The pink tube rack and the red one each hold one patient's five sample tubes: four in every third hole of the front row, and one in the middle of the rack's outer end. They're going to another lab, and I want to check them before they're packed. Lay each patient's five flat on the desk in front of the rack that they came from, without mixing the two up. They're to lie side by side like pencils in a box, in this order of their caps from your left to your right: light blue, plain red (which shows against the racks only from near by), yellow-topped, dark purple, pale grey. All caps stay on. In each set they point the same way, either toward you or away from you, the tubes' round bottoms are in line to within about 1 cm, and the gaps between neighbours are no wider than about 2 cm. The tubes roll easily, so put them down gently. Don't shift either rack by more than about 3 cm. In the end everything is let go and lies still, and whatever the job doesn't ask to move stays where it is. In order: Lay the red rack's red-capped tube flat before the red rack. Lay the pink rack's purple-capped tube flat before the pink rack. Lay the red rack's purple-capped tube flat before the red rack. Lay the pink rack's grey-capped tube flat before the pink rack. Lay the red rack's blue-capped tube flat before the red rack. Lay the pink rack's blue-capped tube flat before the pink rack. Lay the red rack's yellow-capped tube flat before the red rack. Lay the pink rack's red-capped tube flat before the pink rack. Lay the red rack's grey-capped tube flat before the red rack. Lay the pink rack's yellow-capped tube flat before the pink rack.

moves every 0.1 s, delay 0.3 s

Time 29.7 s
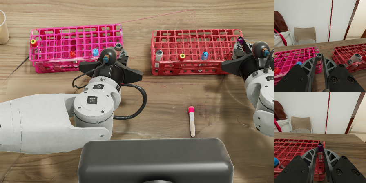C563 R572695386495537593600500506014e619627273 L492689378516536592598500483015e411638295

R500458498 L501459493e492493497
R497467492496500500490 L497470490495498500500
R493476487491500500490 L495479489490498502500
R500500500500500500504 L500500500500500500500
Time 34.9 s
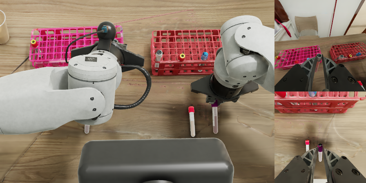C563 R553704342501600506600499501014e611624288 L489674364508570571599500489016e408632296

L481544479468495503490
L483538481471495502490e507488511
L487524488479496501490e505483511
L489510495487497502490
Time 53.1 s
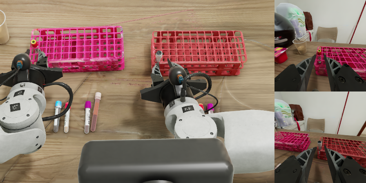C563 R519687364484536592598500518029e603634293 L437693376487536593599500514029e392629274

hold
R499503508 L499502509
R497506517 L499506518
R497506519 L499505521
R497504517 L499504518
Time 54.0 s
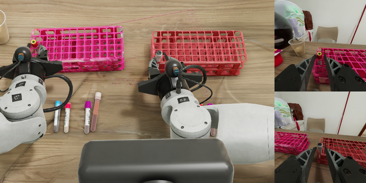C563 R518690371484536592598500517029e600636295 L436696384487535593599500514029e395631277

R499498501500500500489 L500498502500500500489
R499498500500500500494 L500498501500500500494
R499491499500500501494 L500491499500500500494
R499485498500500501494 L500484498500500500495
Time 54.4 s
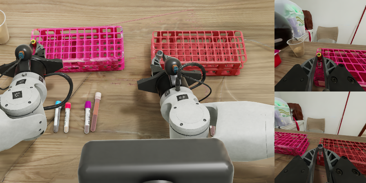C563 R518690372484536592598499517015e600636295 L436696385487536593599500514015e395631278

R501473497 L499472497500500500504
R500464494 L499463496500500500490
R499459494e509493494 L499458496
R499459494e508494494 L499458495501499500504
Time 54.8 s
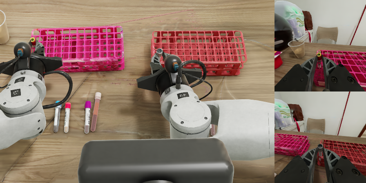C563 R518685371484536592598500517015e602634295 L437691383487537592599500514015e393628276

R507471491495501500490 L504468491496500499500
R513479490490502499490 L509476487491502499500
R524488487482503498490 L516488478482503498500
R532496484475504497490 L522496472475503498500
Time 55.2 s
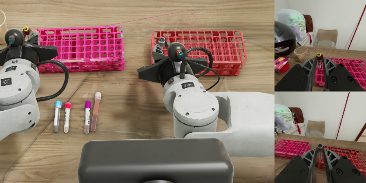C563 R519671368484540590599500517015e606629293 L437677380487540591599500514015e390622273

R540511483471505497490 L528510468471504498500e505502511
R543526481469505497490 L532523466469504497500e511509520
R546541481467506498490 L534541462466504497500
R546549481467507498490 L533546463466505499500
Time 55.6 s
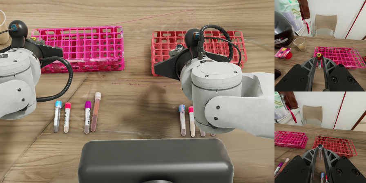C563 R531673360491571570599500512015e611622289 L446678368492570571600501510015e390619274

R544546482469507498490 L530541467469505500500
R541541482471506499490 L528537469471504500500
R530527488479504500490 L521524478479503500500
R522515493486503499490 L515513486486502500500
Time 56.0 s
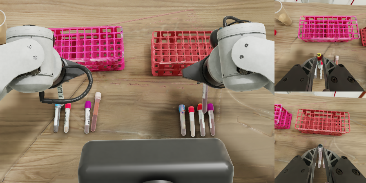C563 R549692351499596528600500505015e614619287 L459696352499596528600500504015e397624285

R511506497493502499490 L507504494493501500500e508494511
R504502500 L503500499e502492506
L499498502
hold
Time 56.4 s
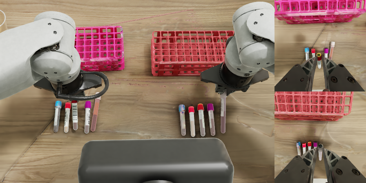C563 R559700347501600505600499500015e613619288 L466704344501600505600499501015e403626293

hold
hold
hold
hold
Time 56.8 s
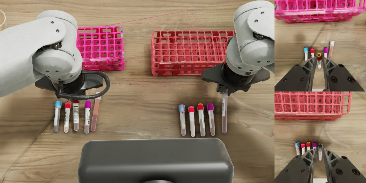C563 R559700347501600505600499500015e612619289 L465703345500600505600500501015e404625294

R500509501 L500507501
R500518503 L501514501
R501525504 L501519502
R501526507 L501520505e506500506
R501525504 L500519504e506499506
R501523501 L499516503500500501490
R501517499 L500511501
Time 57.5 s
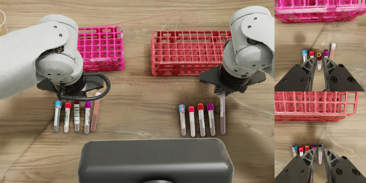C563 R558708350501600506600499500015e611622290 L466710347501600506600499501015e405627295

R501512498 L500509499500500501504
R501507498499500500514 L500506498499500500514
R501505498499500500505 L500504498499500500506
R500503498e500496502
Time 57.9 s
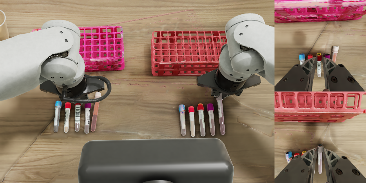C563 R558714351501600506600499500015e609624292 L466714348500600506600500501015e406627296

R500502499e500495501 Le500496502
Le500496502
hold
hold
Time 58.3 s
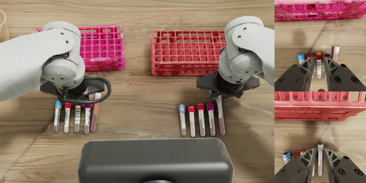C563 R559715351501600505600499500019e609624292 L466715347500600505600500501021e406627296

hold
hold
R500491500 L500492500
R500481500 L500482500
R500467501501500500520 L500467502501501500519
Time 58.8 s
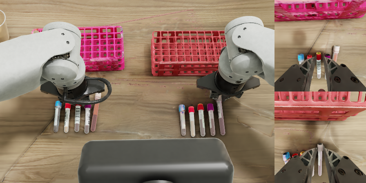C563 R559715351501600505600499500019e609623292 L466715347500600505600500501021e406626297

R500458502501500500520 L500457502501501500519
R500455503501500500531 L500454503501500500531
R500457503501500500521 L500457503501500500522
R500469503501499500510 L500468503502500499511e496475501
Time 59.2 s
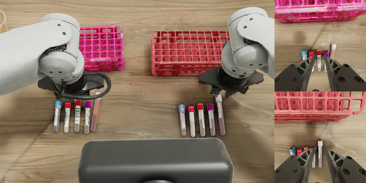C563 R558704350501600504600499500038e610619291 L466704347500600504600500501038e405622297

R501479503 L500479503e497477502
R501490501e502487499 L498489502
R501496501e501489500 L500495502
L499500500
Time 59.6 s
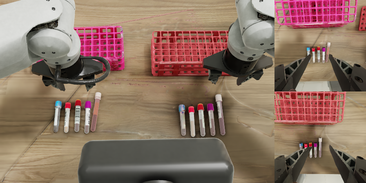C563 R558691350501600504600499500059e612614291 L466691347501600505600499501059e403615297

hold
hold
hold
hold
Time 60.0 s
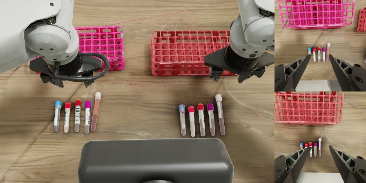C563 R559690351501600505600499501059e612612291 L466690347501600506600499501059e403613297

hold
hold
hold
hold
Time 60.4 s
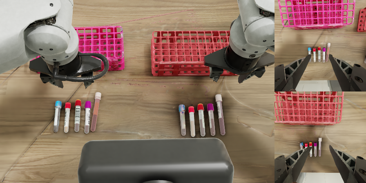C563 R559690351501600505600499500059e612612291 L466690347501600506600499501059e403613297

hold
hold
hold
hold
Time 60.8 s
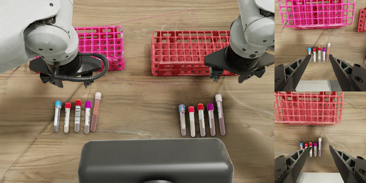C563 R559690351501600505600499500059e612612291 L466690347501600506600499501059e403613297

hold
hold
hold
hold
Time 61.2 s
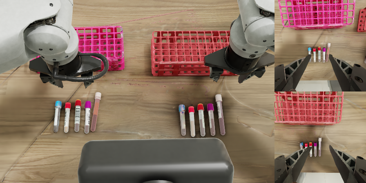C563 R559690351501600505600499500059e612612291 L466690347501600506600499501059e403613297

done
